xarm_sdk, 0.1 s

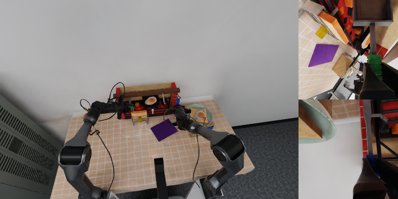R 437 -201 187, 84 -13 -52, 15 99 1, 18. L 432 100 241, 42 -72 -55, 58 -25 78, 18. Camera -121 14 939, 65 -4 -76, -10 -99 -3
right.set_servo_cartesian([436.8, -201.4, 187.3, 179.3, 58.6, 170.6])
right.set_gripper_position(158)
left.set_servo_cartesian([432.0, 99.9, 241.1, 125.2, 18.2, 42.5])
left.set_gripper_position(158)

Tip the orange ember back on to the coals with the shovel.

right.set_servo_cartesian([441.1, -201.5, 192.2, 178.4, 59.4, 169.6])
right.set_gripper_position(0)
left.set_servo_cartesian([412.7, 91.9, 222.9, 135.4, 3.4, 36.1])
left.set_gripper_position(0)
